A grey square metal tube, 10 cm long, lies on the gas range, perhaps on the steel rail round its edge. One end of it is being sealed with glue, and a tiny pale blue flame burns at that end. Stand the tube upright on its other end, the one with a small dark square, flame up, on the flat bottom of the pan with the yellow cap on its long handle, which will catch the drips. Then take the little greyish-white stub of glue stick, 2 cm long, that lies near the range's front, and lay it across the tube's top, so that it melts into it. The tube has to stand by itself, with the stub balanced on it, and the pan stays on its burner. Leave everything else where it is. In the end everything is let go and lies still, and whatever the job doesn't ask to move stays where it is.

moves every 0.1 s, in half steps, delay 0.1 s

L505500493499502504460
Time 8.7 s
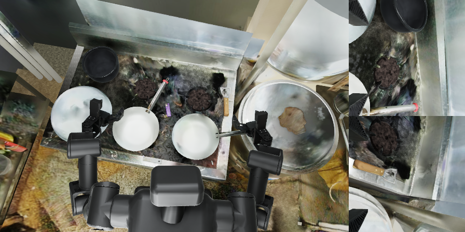C571 R593787358483557581598501520108e587779235 L431785369529556578594501465108e414777249

L512502486497506509460
L527502467493514519460
L539504451488518526460
L546504446490520526474
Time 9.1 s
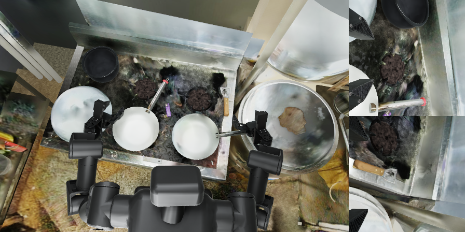C571 R593787358483557581598501520108e587779235 L436786363527564572590509457062e409774249

L548504446490520524484
L537504454491516520494
L538502456491518520500
L540506447489518522500
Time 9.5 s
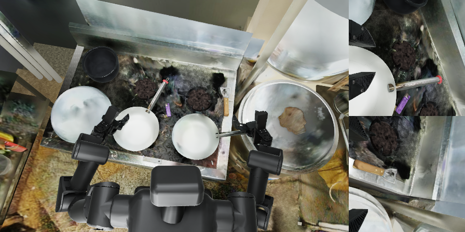C571 R593787358483557581598501520108e587779235 L445787352529571564581518444047e399767251

L526502457489512520500e417404552
L532500448488516524500e427400564
L542500435486522527500e437398575
L537500437488522524500e456414568
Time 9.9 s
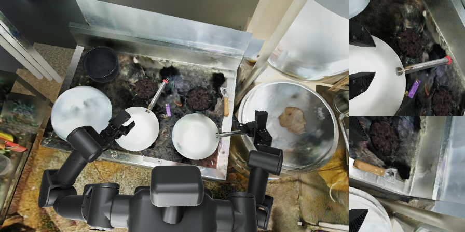C571 R593787358483557581598501520108e587779235 L452789345526578557573523435047e389754259

L535506440488524524500e472428567
L536510448489522522500
L533508462492518515500
L533512462490520514500e503460554
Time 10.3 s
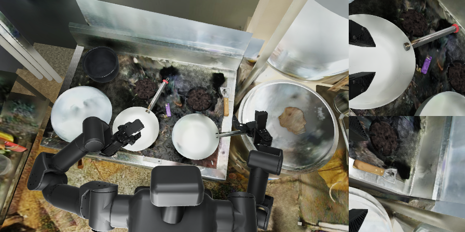C571 R593787358483557581598501520108e587779235 L459790334523585548560527424047e385743271

L537516454488522516500e508456562
L531512463492520515500
L534516462492520513500
L539520453490524514500
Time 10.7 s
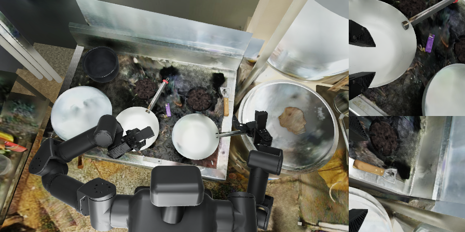C571 R593787358483557581598501520108e587779235 L467794324519591537544526414047e389737283

L534520458490522512500e525472553
L533522462490522512500e529470552
L536526458490524512500
L533526462489520510500
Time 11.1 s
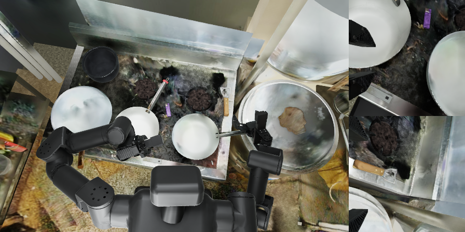C571 R593787358483557581598501520108e587779235 L475798314517595527526522406047e396734293

L529532463489522510500
L532540460489526510500e548492545
L529536465489522510500e541486540
L519536477491520509500
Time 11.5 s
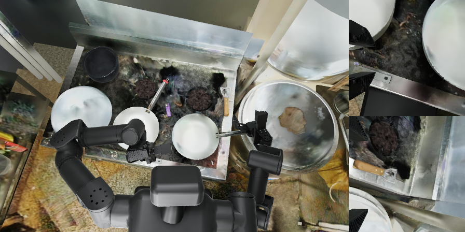C571 R593787358483557581598501520108e587779235 L481805306514598517510515402047e404735301

L517544479489520508500
L516542475489518506500
L510526486492514503500
L505522493494514503500
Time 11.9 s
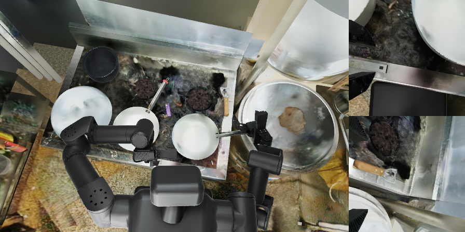C571 R593787358483557581598501520108e587779235 L484813303512599508497508400047e410736305

L503522495494514503500
L503520493495514505500
L501516494494512503500e510480513
L501514496494510503500e506474513
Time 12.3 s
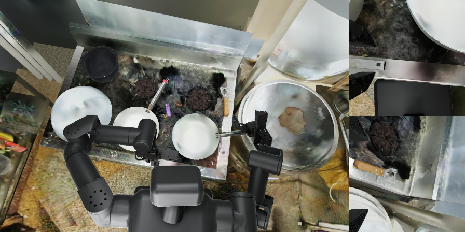C571 R593787358483557581598501520108e587779235 L485818302511599502488503401047e412734307

L498510498498506502500
L500510500498508502500
L502512498494510501500e508466515
L502510498496508501500e509456517
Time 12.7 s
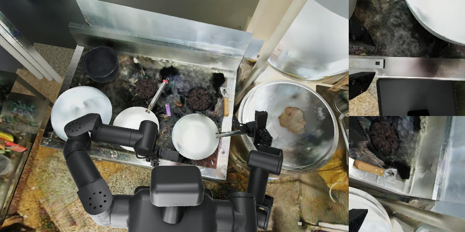C571 R593787358483557581598501520108e587779235 L485820301510600498482500402047e413730309

L494506503
hold
hold
hold
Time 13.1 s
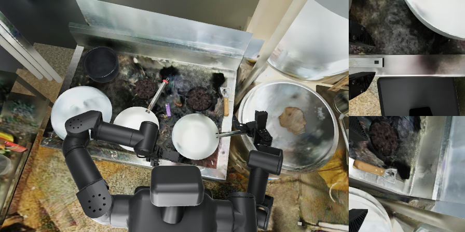C571 R593787358483557581598501520108e587779235 L485821301509600498481500402047e414726311

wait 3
L500502498
L499506496
L499516492500500500487
L497522492500500500487e507482509
L497522492498500500491e510476511
L492516501
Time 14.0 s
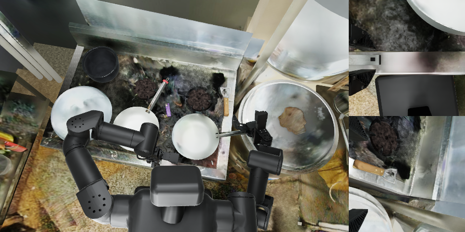C571 R593787358483557581598501520108e587779235 L485824300509600498481500402035e415725311

L496516499
L498516498
L497514496e509490507
L499510496e509486509
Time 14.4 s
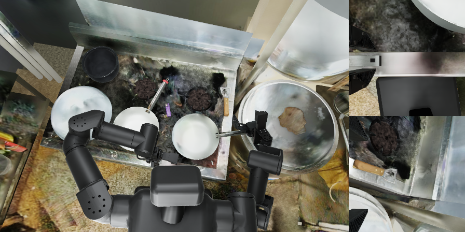C571 R593787358483557581598501520108e587779235 L484827299509600497481499402035e416724312

L496508503
L498506500502498500474
L500502500500498500474
L499500496498500500481
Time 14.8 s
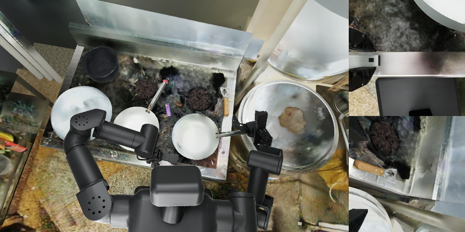C571 R593787358483557581598501520108e587779235 L484828300509600498481500402020e416723312

L500500500500500500490
L500500500502500500490
L500500500500500500490
hold
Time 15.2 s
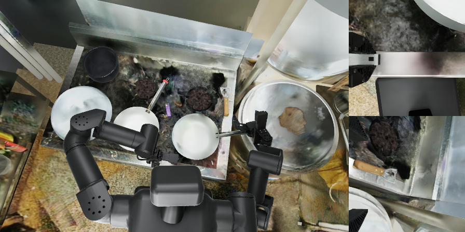C571 R593787358483557581598501520108e587779235 L484828300509600498481500402020e416723312

hold
hold
hold
L502492500
L504484499500498500490
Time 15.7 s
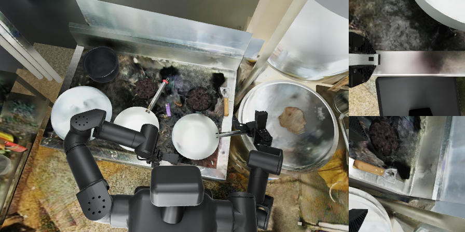C571 R593787358483557581598501520108e587779235 L484828299509600497481499402020e417723313

L526478498502488500490
L545476493502480500490
L558486493500478500490e551506518
L554498494500480500490e550500518
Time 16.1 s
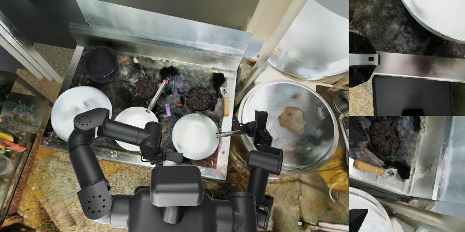C571 R593787358483557581598501520108e587779235 L492824298509600499494499400020e422725314

L542502497500482500490
L526502498500486500490
L520508497500490500490
L517512495500490500490
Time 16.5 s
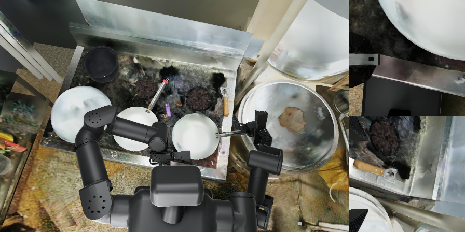C571 R593787358483557581598501520108e587779235 L499824298509600501504500400020e429725316

L515512494500490500490
L511510494498492500490
L511508494498494500490
L508506499
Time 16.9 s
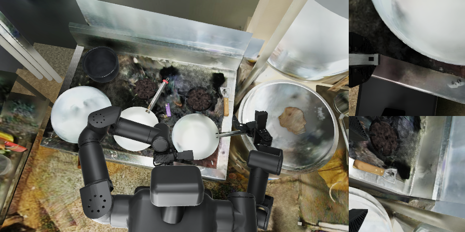C571 R593787358483557581598501520108e587779235 L502826297509600501510500401020e431727316

L504510497500496500490
L504514497
L501510496
L500504498
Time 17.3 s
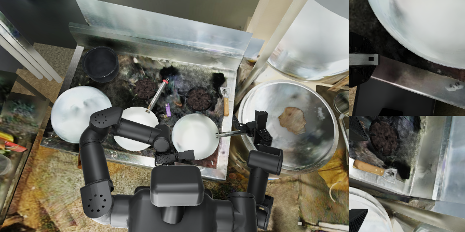C571 R593787358483557581598501520108e587779235 L502828297509600501512500401020e432728316

hold
hold
hold
L500502498500500500523
L500500498500500500523
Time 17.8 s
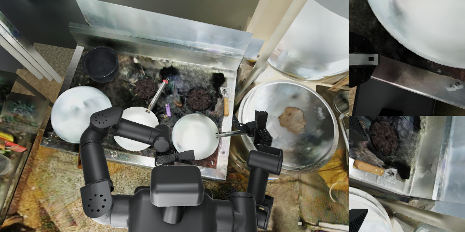C571 R593787358483557581598501520108e587779235 L502828297509600501512500401022e432729316

L500500500500500500518
L500500500500500500507
hold
hold
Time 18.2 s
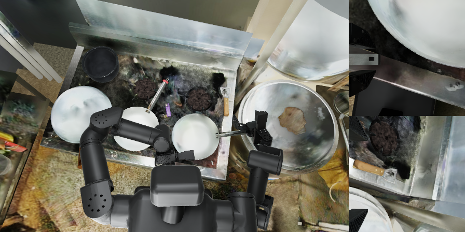C571 R593787358483557581598501520108e587779235 L502828297509600501512500401040e432729316

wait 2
L498498500500500498500
L496494499501500496500
L491488497501500484500
L489482496502500473500
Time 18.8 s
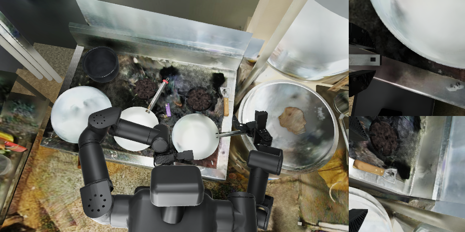C571 R593787358483557581598501520108e587779235 L502827297515599502512501401040e425729313

L479480493503498467500
L476480490503500465500
L468484487503500465500
L470486487503500467500
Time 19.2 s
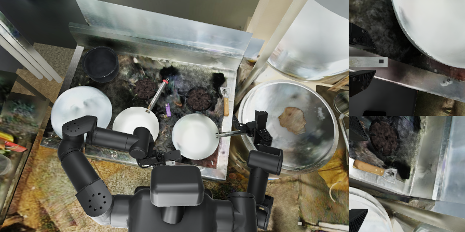C571 R593787358483557581598501520108e587779235 L498824298539592506512501401040e404729303

L477492485499498482500
L482496489499498484500e446498438
L485494494502500477500e442496426
L478498489499498480500
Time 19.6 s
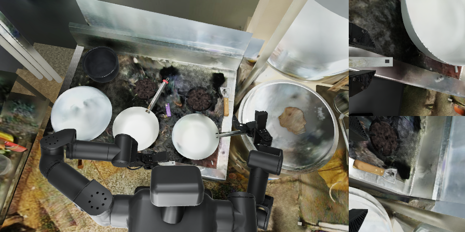C571 R593787358483557581598501520108e587779235 L494822297553584507512501401040e389727289

L484500488498500488500
L487500494502500486500
L487498496503500479500
L481504493499498480500
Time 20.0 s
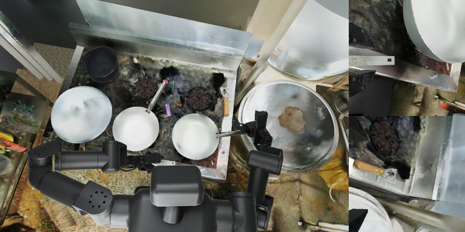C571 R593787358483557581598501520108e587779235 L492821296564576508511501401040e382726278

L485504494500498486500
L488504498500498490500
L493502497499498494500
L494504499
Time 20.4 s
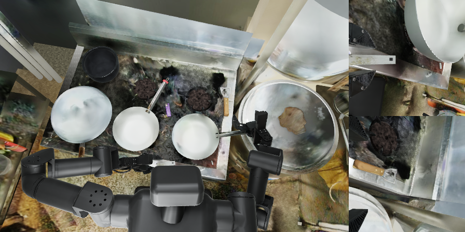C571 R593787358483557581598501520108e587779235 L490821296570571509512500401040e379725271

hold
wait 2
L500504500
L500506500
L500512500500502500493
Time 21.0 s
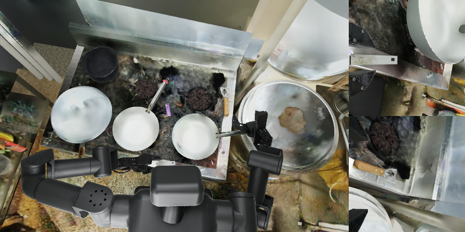C571 R593787358483557581598501520108e587779235 L489822296570571509513500401040e379725271

L502516500502502500493
L502516498500500500495
L501514496
L500514498
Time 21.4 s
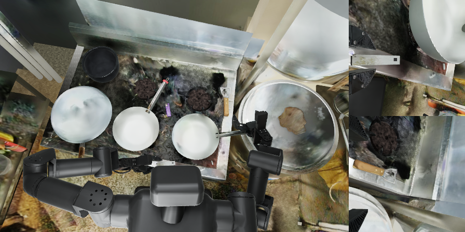C571 R593787358483557581598501520108e587779235 L489825296570571509513500401035e379727272

L500512498
L502508500
L502506500
L502504500500502500474
